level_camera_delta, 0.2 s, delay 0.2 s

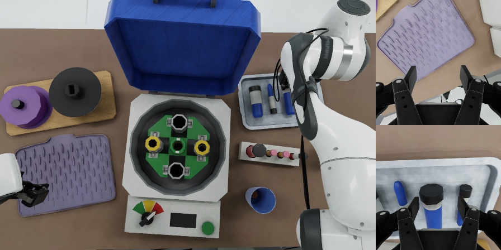R 388 809 266, 4 98 -21, 100 -2 6, 67. L -350 579 -44, 0 100 -1, 90 0 -44, 65. Camera 851, 2 99 16, 100 -2 0

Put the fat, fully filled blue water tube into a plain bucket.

R488516507501496503499 L500500500
